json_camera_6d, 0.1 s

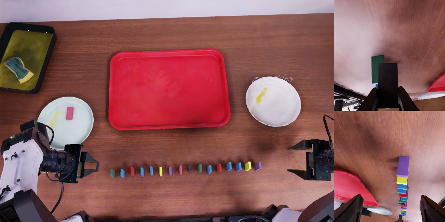R 351 136 793, -53 13 84, -6 98 -18, 54. L -212 161 826, 57 25 78, 7 -96 26, 19. Camera 902, 0 -36 -93
{"right": {"position": [0.351, 0.136, 0.793], "rotation": [0.849, 0.145, 0.509, -0.057, 0.981, -0.183], "gripper": 0.054}, "left": {"position": [-0.212, 0.161, 0.826], "rotation": [-0.818, 0.089, 0.568, 0.073, -0.964, 0.256], "gripper": 0.019}}

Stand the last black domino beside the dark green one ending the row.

{"right": {"position": [0.351, 0.136, 0.793], "rotation": [0.848, 0.144, 0.509, -0.057, 0.982, -0.182], "gripper": 0.054}, "left": {"position": [-0.212, 0.170, 0.831], "rotation": [-0.782, 0.161, 0.603, 0.006, -0.964, 0.265], "gripper": 0.013}}
